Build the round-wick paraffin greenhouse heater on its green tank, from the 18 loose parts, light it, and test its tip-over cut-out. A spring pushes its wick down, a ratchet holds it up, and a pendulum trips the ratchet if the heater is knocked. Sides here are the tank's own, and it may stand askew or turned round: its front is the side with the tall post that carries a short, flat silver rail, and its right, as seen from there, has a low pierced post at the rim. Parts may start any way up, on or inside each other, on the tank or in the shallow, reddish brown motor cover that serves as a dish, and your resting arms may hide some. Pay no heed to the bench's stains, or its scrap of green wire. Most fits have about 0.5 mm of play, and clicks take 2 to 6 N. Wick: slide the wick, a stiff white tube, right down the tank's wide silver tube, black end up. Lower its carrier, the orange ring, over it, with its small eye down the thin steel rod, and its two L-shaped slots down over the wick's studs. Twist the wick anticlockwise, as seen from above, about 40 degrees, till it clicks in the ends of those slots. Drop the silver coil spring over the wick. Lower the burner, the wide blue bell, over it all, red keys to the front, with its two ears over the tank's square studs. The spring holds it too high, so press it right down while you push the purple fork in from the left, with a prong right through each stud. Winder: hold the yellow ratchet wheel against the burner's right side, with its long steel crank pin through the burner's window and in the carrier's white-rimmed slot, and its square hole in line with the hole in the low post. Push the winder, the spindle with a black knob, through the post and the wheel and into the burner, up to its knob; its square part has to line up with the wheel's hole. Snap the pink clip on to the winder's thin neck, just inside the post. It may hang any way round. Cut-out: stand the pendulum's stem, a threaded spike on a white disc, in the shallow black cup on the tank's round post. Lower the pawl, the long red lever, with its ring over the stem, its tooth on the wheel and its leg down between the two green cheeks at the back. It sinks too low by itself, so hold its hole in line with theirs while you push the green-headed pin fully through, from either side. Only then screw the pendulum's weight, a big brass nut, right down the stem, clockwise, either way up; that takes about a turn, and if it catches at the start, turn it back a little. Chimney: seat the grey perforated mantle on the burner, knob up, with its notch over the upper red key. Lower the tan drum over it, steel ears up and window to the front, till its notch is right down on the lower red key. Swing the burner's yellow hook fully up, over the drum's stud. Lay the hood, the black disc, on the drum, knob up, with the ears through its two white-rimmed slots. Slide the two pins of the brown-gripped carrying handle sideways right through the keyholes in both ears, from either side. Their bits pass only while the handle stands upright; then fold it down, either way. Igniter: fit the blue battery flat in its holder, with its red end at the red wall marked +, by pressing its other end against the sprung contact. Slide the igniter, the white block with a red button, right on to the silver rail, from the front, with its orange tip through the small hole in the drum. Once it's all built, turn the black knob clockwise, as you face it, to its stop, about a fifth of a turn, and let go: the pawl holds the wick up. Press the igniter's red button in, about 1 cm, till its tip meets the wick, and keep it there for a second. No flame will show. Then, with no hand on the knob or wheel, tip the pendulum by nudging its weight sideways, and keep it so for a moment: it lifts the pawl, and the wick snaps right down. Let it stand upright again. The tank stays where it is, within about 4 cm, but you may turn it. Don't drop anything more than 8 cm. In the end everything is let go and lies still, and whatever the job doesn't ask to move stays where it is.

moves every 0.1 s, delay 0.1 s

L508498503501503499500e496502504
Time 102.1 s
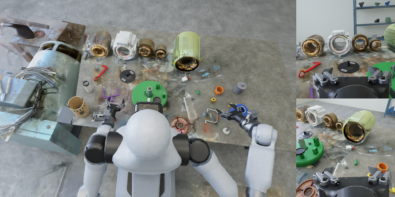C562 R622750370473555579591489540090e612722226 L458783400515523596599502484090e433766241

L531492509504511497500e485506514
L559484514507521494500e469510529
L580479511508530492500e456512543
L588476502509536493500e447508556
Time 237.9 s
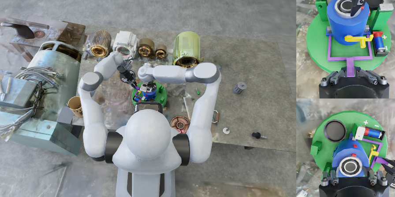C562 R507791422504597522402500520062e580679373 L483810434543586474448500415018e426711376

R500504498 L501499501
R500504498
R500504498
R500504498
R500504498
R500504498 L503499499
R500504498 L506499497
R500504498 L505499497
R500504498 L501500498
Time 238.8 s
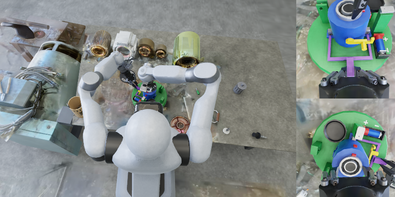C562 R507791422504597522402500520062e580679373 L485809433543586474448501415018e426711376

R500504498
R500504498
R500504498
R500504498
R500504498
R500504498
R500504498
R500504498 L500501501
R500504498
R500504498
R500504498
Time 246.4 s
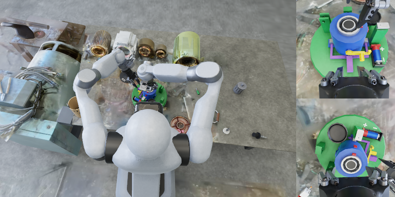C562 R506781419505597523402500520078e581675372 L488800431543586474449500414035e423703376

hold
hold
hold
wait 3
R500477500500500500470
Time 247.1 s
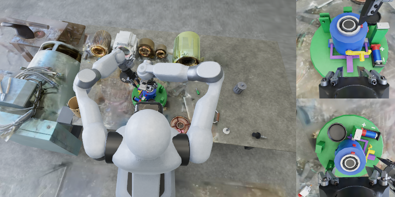C562 R507781419505597522402500520078e582673371 L488800431543586474449500414035e423703376

R500455500500500500470
R497442504502500501480
R497444503501500501495e499462483
R498466503e496472488
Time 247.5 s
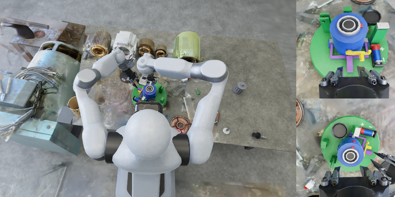C562 R507762417504598520402500520049e583666367 L488800431543586474449500414035e423703376

R500487506
hold
hold
hold
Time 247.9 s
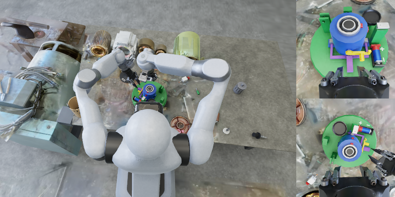C562 R507759419504597522402500520048e583660365 L488800431543586474449500414035e423703376

R499502499e501500500
R499506495498501503500e505501499
R499511490494503507500e511502497
R500515486491505511500e517503495
R499517482490507514500e522504493
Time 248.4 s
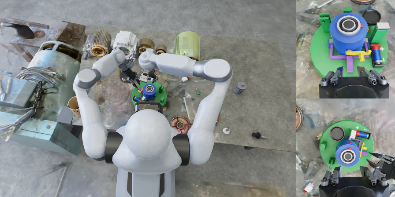C562 R505762416497599516403493523048e586661364 L488800431543586474449500414035e423703376

R497518478489509517500e526506492
R494516477487511520500e529507490
R492512478486514523500e532508488
R490506483486518525500e534510485
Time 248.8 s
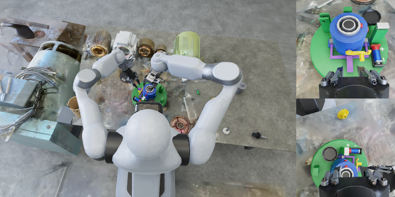C562 R502766408470595502413471540048e597663360 L488800431543586474449500414035e423703376

R491500489486522527500e535511483
R493493498486526528500e536512480
R499489509487529528500e536514477
R507486521488533528500e535515475
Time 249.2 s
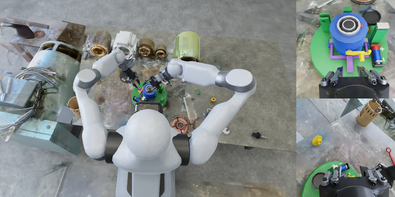C562 R497761409429570505457451576048e613668351 L488800431543586474449500414035e423703376

R520487530488536528500e535516472
R535490537488538526500e533516471
R550498541487540523500e530517470
R564506541487542521500e528517469
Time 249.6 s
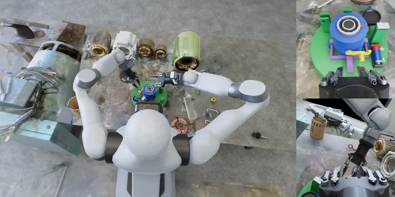C562 R510756424418545537518459589048e625674340 L488800431543586474449500414035e423703376

R576516534487542518500e525517468
R583526524487541515500e522517468
R585534513486539513500e519516470
R584541500485536511500e516515471
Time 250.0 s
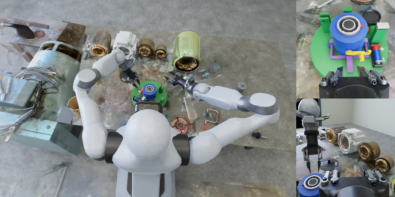C562 R546763438444536575576486563048e635681327 L488800431543586474449500414035e423703376

R579544490486533508500e514514473
R570543481487529507500e511513476
R557540476488525506500e509511480
R545534476490520504500e506509484
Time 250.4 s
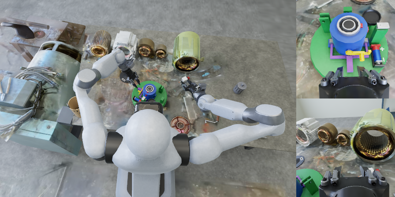C562 R583783432483549585598507516048e640687316 L488800431543586474449500414035e423703376

R530524480493513503500e504506488
R517515487495507501500e503504493
R506505495498503500500e501502497
hold
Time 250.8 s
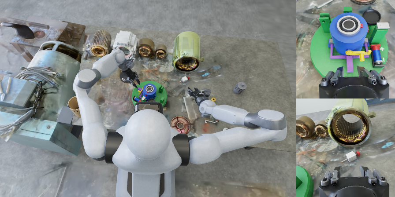C562 R591790426492555583599510503048e642688312 L488800431543586474449500414035e423703376

hold
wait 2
R511503501499504500500e500501499
R545512501497514498500e501502497
R589522496494526496500e502502493
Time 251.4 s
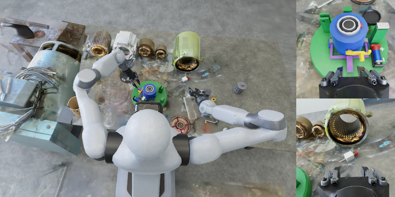C562 R596792425497556583599510497048e642689312 L488800431543586474449500414035e423703376

R625531480491538494500e503503490
R647533457489546493500e503505489
R650533428486550493500e503505488
R641528401485552492500e503505487
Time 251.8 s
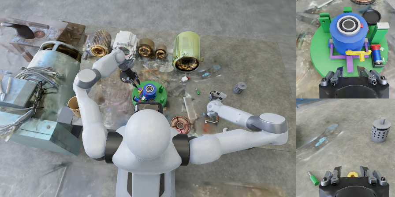C562 R648805408546566559581497441048e643690308 L488800431543586474449500414035e423703376

R616520386485551493500e503506488
R586514381485547495500e502506489
R557507393487540497500e502505490
R534502416490531498500e501504492
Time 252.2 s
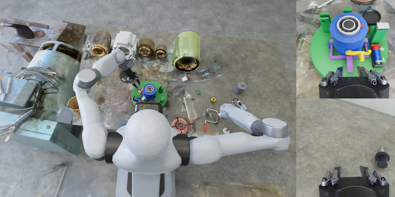C562 R689812358573568497520474406048e644693303 L488800431543586474449500414035e423703376

R517499452494518498500e501502496
R507499483498506499500e500501499
R502500497
hold
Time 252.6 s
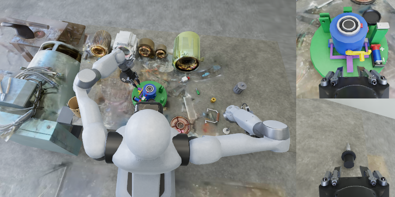C562 R694813340571566475498467406048e644693301 L488800431543586474449500414035e423703376

hold
R501499502
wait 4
R502500500
R503501500
R505502500
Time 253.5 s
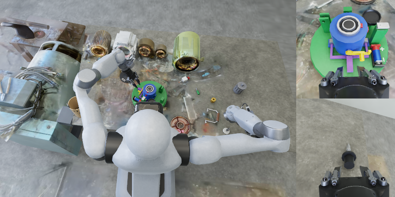C562 R695812340571566476498467406048e644693301 L488800431543586474449500414035e423703376

R505502499
R505501500e501507492
R504501500e502508491
R504502498
